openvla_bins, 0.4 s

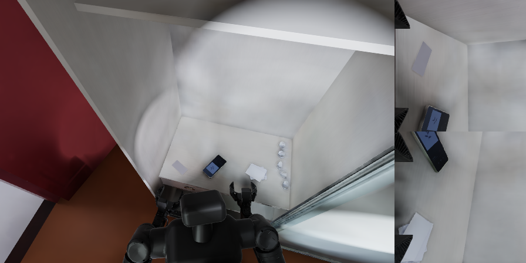R 268 295 1261, 7 -53 85, 100 -1 -9, 101. L -135 322 1244, 26 -61 75, 96 23 -15, 108. Camera 1345, -2 -53 -85

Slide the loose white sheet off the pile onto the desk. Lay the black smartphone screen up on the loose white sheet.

139 114 144 115 141 148 236 157 118 146 124 137 146 255
